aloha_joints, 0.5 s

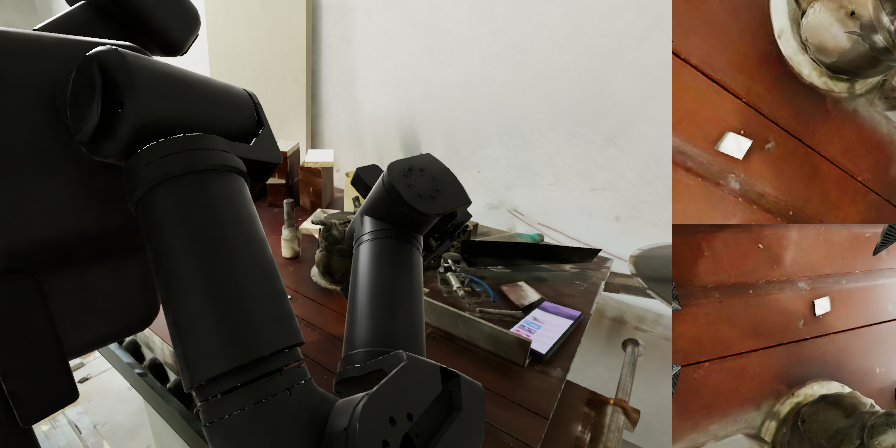R joints 13 -42 -8 -143 15 49 90, 304 -206 93, 10 56 -82, 98 -17 0, 36. L joints -54 65 -74 -142 86 51 27, 290 53 41, 28 -51 -81, -86 -52 3, 85. Camera -168 -558 478, 70 60 -39, 65 -76 0
[-0.949, 1.129, -1.293, -2.485, 1.504, 0.894, 0.473, 0.90, 0.220, -0.739, -0.137, -2.503, 0.269, 0.849, 1.568, 0.38]

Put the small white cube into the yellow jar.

[-0.939, 1.058, -1.324, -2.455, 1.354, 0.869, 0.375, 0.90, 0.220, -0.739, -0.137, -2.503, 0.269, 0.849, 1.568, 0.40]
